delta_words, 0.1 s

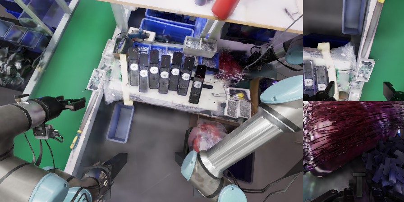R 658 750 441, -34 94 4, 10 0 99, 25. L -319 490 134, 4 88 48, -100 0 8, 87. Camera 767, 1 97 25, 100 -1 0

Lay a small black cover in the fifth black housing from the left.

R down 1 tipaway 0 close 3 L right 0 open 1
